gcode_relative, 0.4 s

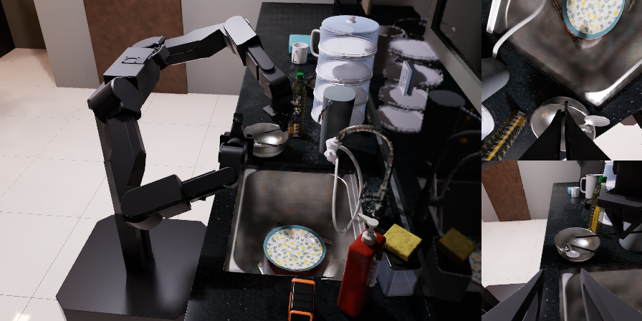R 392 -200 222, 3 98 -20, 100 -4 -3, 39. L 527 -77 190, 17 9 -98, -82 -54 -19, 3. Camera 520 -1363 932, -9 82 -56, 99 11 0

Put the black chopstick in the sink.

T1 G91 G1 X-8.5 Y16.4 Z7.4 A1.4 B-0.2 C1.0 S40.3
T2 G91 G1 X-48.0 Y-8.7 Z71.9 A-17.6 B-3.4 C-10.5 S0.0
